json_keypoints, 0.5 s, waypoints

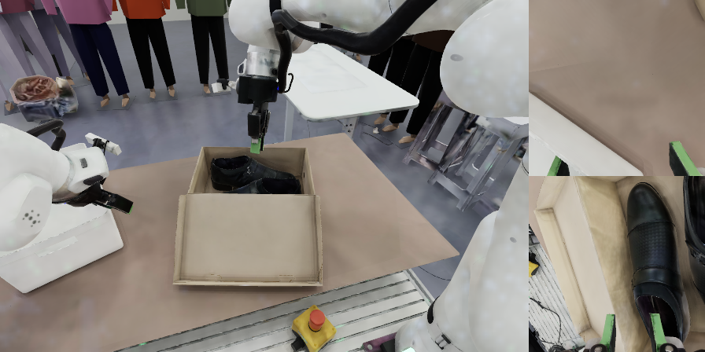R 472 -145 208, -37 20 -91, 79 -45 -42, 33. L 465 227 103, 41 -19 -89, -52 -85 -7, 83. Camera -83 2 617, 72 -22 -66, -28 -96 1
{"right": {"points": [515.6, -169.1, 317.0, 450.6, -132.8, 219.2, 492.5, -157.0, 196.9]}, "left": {"points": [414.9, 249.2, 210.4, 437.6, 183.1, 100.1, 491.4, 270.4, 106.8]}}

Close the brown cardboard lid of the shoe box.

{"right": {"points": [455.0, -234.9, 312.3, 387.7, -173.0, 227.2, 431.9, -213.6, 191.3]}}
